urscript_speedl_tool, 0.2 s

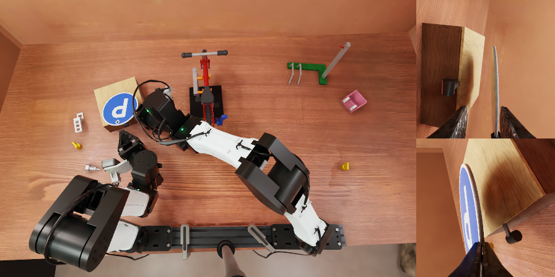R -237 664 307, -78 47 41, 41 88 -22, 4. L -270 678 237, -57 19 80, -14 -98 13, 28. Camera 786, -2 95 32, 100 2 0

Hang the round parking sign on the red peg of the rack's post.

speedl(in_tool([0.000, 0.000, 0.000, 0.00, 0.00, 0.00]), a=5) # right
rq_move(255) # right
speedl(in_tool([-0.004, 0.009, -0.001, -0.02, -0.02, -0.05]), a=5) # left
rq_move(177) # left
